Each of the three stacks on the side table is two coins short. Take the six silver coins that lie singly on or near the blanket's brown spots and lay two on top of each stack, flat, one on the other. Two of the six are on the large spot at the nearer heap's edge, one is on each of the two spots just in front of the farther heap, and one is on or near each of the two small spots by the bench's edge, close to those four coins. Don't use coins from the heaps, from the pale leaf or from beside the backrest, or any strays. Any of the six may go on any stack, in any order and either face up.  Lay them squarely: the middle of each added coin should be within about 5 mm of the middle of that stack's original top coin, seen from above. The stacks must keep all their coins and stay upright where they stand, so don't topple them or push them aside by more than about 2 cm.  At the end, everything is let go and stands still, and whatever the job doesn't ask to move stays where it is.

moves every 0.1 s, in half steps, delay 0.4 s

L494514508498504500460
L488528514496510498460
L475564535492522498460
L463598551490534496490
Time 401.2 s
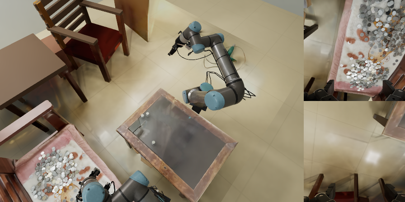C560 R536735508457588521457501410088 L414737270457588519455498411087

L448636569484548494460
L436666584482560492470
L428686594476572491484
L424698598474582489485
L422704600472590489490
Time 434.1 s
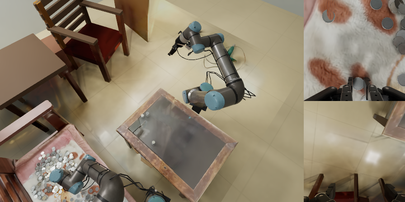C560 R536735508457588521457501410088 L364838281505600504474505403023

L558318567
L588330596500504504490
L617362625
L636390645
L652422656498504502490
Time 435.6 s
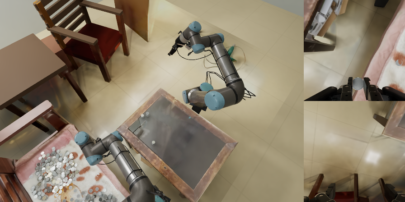C560 R536735508457588521457501410088 L407799327503600502471503404023

L668500674498504502490
L668504674
L668504674500504502490
L662508668
L658508662500504502490
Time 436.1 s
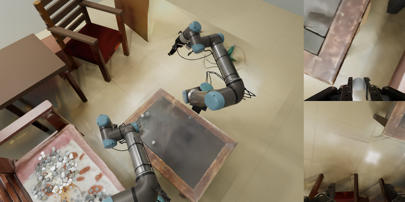C560 R536735508457588521457501410088 L434798355502600500469501405023

L639508643
L623508625
L596506598
L574506574
L549502549
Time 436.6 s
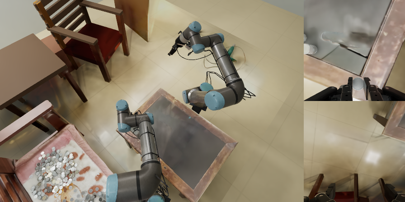C560 R536735508457588521457501410088 L456800378501600500467500406023

L531500531
L516498518
L510496510
L506496506
L504496504
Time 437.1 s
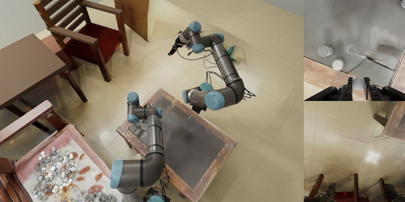C560 R536735508457588521457501410088 L469801392500600500466500406023

L502496504
hold
hold
hold
hold
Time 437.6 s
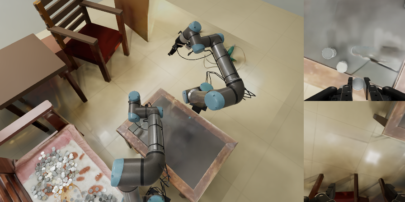C560 R536735508457588521457501410088 L471801393500600500466500406023

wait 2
L512508506
L524514513
L541524525
L553532535
L551536533
L543538529
L530534519
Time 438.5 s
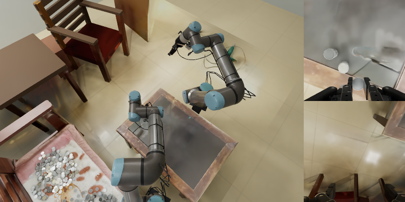C560 R536735508457588521457501410088 L472801394500600500466500406023

L518528512
L510520508
L506514502
L502510500498500502514
L502508500498500502509
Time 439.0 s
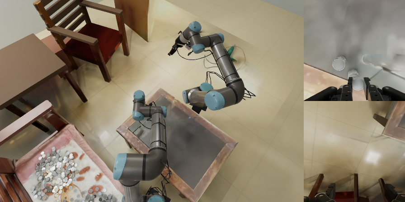C560 R536735508457588521457501410088 L479807399500600500466500406023

L500506498498500502509
L500504498500500502509
L500500500500500500508
hold
hold
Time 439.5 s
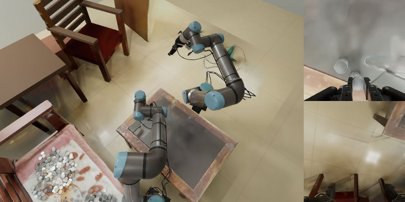C560 R536735508457588521457501410088 L480808399500600500466500406023

hold
L498486496
L496474492500502500500
L475456465500504500500
L455440439500506498500
L424444400500508498500
L399454364500510498500
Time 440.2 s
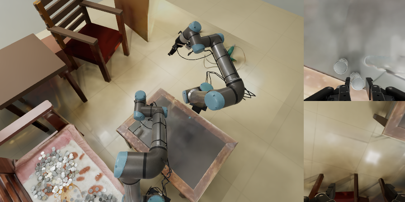C560 R536735508457588521457501410088 L480808399500600499466499406032

L382472339500512498500
L372486323498514498500
L368502315498516496500
L365514313498518496500
L365526311498518496500
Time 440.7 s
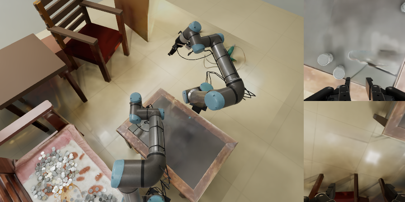C560 R536735508457588521457501410088 L471802388500600499463499407032

L365534311498518496500
L365542313500518496500
L365548313500520496500
L368554315500520496500
L368560315498520496500
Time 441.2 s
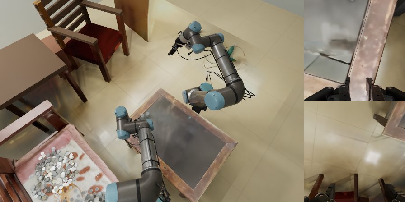C560 R536735508457588521457501410088 L451802361502600498456499410032

L370568317498518496500
L370574319498518496500
L378578329498516498500
L384582339498514498500
L401578360498512498500
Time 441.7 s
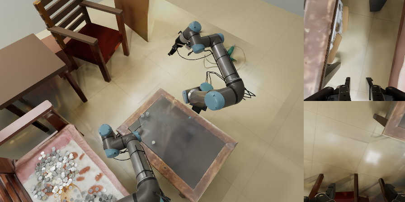C560 R536735508457588521457501410088 L431810333504600497447499415032

L415572380498512498500
L436560410500510498500
L450548431500508498500
L469532457
L481520472
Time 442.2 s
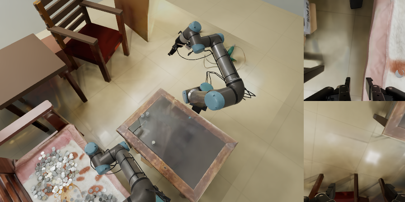C560 R536735508457588521457501410088 L413821308505600495440499420032

L490510486
L494506492
L498502496
hold
hold
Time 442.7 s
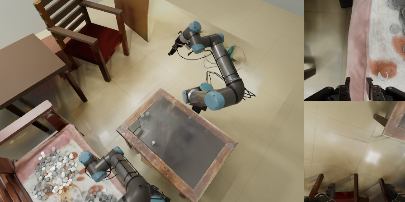C560 R536735508457588521457501410088 L406828299506600495437500422032

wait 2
L490504486
L481508474498500500500
L465516453496498498500
L454522435
L454530435496498498500
L459534441
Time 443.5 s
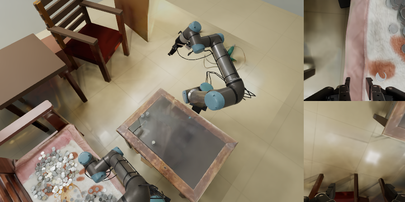C560 R536735508457588521457501410088 L405829297506600495437500422032

L471534459
L481532474
L490526486
L496520492
L498514496
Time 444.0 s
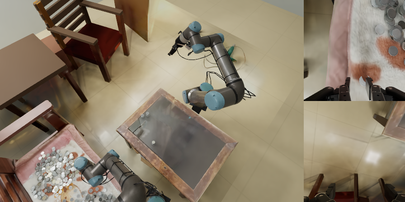C560 R536735508457588521457501410088 L400832289507600493438499422032

L500508498
hold
L500500500
hold
hold
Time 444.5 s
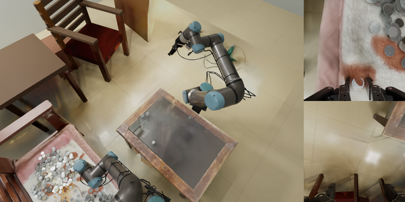C560 R536735508457588521457501410088 L398836287507600493438499422032

hold
hold
L500502500
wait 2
L500502500500500500468
L500502500500500500468
L500502500500500500468
L502502498
L500500500500500500477
L500500500500500500477
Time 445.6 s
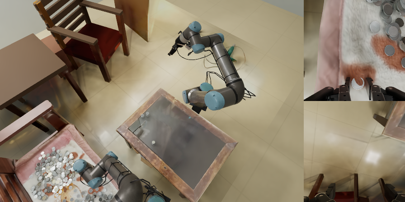C560 R536735508457588521457501410088 L398836287507600493438499422032

L500500500500500500477
hold
L500484500
L500470500
L500428502500496502490
L498388506
L511346524502492502490
L525316541502492502490
L554322581502490504490
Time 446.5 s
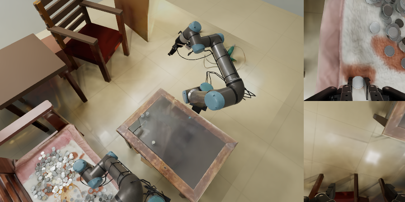C560 R536735508457588521457501410088 L398834286507600493438499422023

L579338614504488504490
L604372648504486504490
L618402669504484504490
L630430683504484504490
L637448691504484504490
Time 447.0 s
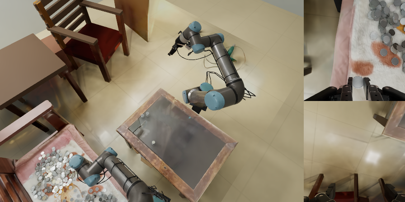C560 R536735508457588521457501410088 L400814291506600494441499420023

L639464695504484504490
L641474699504482504490
L641482699504482504490
L643490701502482504490
L643494701504482504490
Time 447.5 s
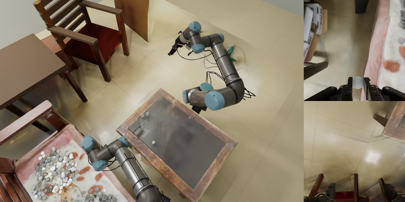C560 R536735508457588521457501410088 L418800316505600496447499415023

L643498701504484504490
L643502701504484504490
L643506701502484504490
L639508695502486504490
L633510687502486504490
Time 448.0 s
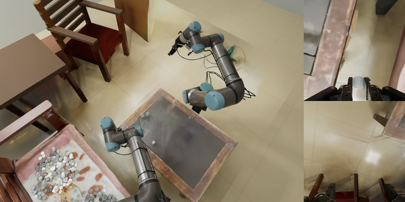C560 R536735508457588521457501410088 L438797346503600498455499411023

L618512665502488504490
L603512644502490502490
L581510612502492502490
L562508587
L541506557
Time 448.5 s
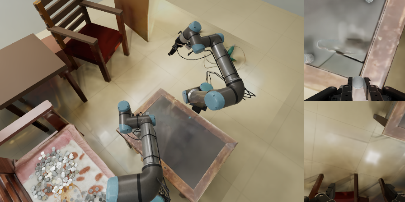C560 R536735508457588521457501410088 L459799375501600499462499407023

L525502535
L514500520
L508500510
L504498506
L502498504
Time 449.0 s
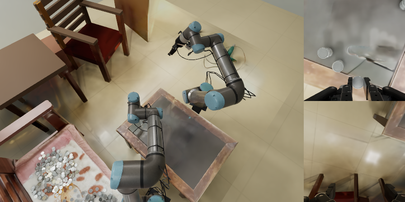C560 R536735508457588521457501410088 L470800391500600500466500406023

hold
hold
hold
hold
hold
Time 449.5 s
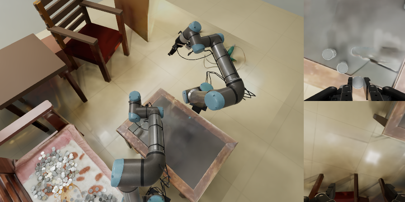C560 R536735508457588521457501410088 L471800393500600500466500406023

L510506508
L520512516
L535522529
L547530539
L543536537
L537540531
L525534521
L514528514
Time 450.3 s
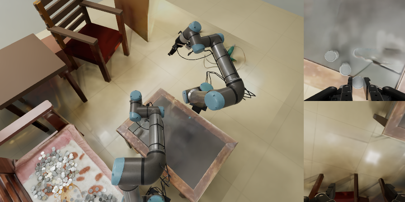C560 R536735508457588521457501410088 L474801395500600500466500406023

L508520508
L504512502
L502510500500500500514
L502508498500500500509
L500506498500500500509
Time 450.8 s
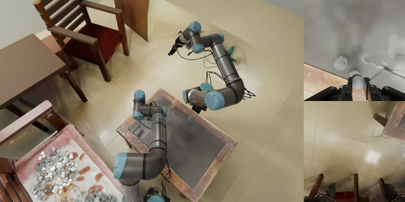C560 R536735508457588521457501410088 L479806399500600500466500406023

L500504498500500500509
L500504498500500500508
hold
hold
hold
